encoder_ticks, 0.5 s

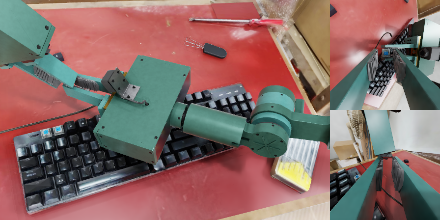R joints -63 97 38 -41 30 -11 -10, 444 137 80, 56 78 -27, 82 -58 0, 15. L joints 44 84 -73 -56 -59 87 0, 450 159 98, -15 -66 -74, -43 -63 65, 27. Camera 169 145 509, 43 -28 -86, -23 -95 19
1326,3148,2480,1584,2386,1918,1939,15,2553,3004,1220,1409,1382,3043,2053,27

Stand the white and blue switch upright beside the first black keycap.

1325,3145,2479,1588,2385,1920,1941,7,2554,3004,1219,1408,1383,3044,2053,13
